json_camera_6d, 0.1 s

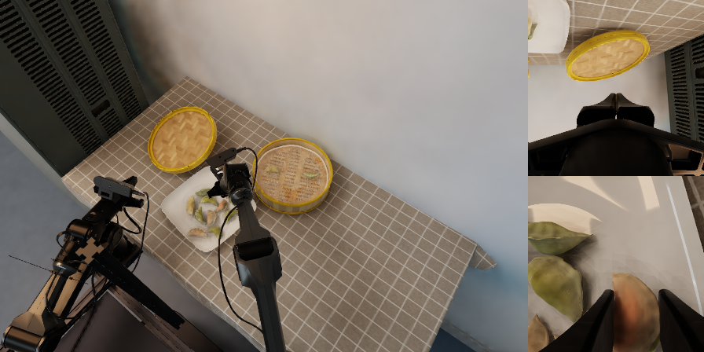R -125 41 1159, -22 22 95, 84 -44 30, 23. L -389 14 1052, 27 -58 77, -95 -31 10, 0. Camera 1061, 0 -52 -85
{"right": {"position": [-0.125, 0.041, 1.159], "rotation": [-0.487, -0.869, 0.084, 0.844, -0.444, 0.301], "gripper": 0.023}, "left": {"position": [-0.389, 0.014, 1.052], "rotation": [-0.175, 0.755, 0.632, -0.946, -0.308, 0.105], "gripper": 0.000}}

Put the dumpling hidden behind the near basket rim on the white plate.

{"right": {"position": [-0.125, 0.033, 1.164], "rotation": [-0.464, -0.883, 0.068, 0.858, -0.430, 0.280], "gripper": 0.018}, "left": {"position": [-0.389, 0.015, 1.052], "rotation": [-0.173, 0.756, 0.632, -0.946, -0.306, 0.107], "gripper": 0.000}}
